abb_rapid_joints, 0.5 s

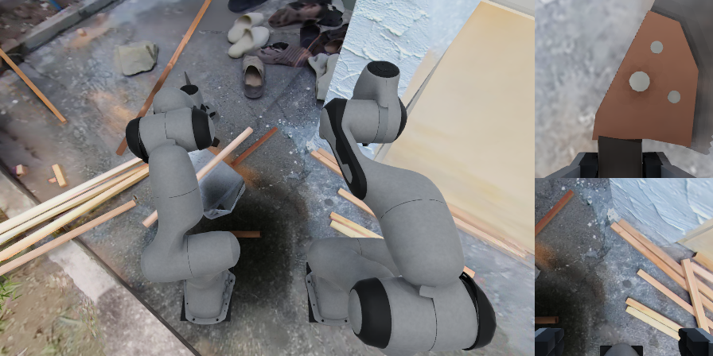R joints 0 -43 0 -146 -1 103 45, 327 -225 408, 0 -1 -100, 0 -100 1, 78. L joints 12 43 -3 -106 4 149 11, 627 317 18, 0 1 -100, 64 -76 -1, 29. Camera -193 34 1156, 47 -2 -88, 1 -100 2
T_ROB_R: MoveAbsJ [-0.2,-42.7,-0.4,-146.2,-0.7,103.4,44.6], vmax, fine, tool0;
T_ROB_R: g_MoveTo 78.0;
T_ROB_L: MoveAbsJ [11.6,43.1,-3.0,-105.6,4.4,148.7,10.7], vmax, fine, tool0;
T_ROB_L: g_MoveTo 28.8;

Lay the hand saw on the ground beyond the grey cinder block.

T_ROB_L: MoveAbsJ [11.9,43.1,-3.3,-105.5,4.1,148.2,11.0], vmax, fine, tool0;
T_ROB_L: g_MoveTo 47.6;
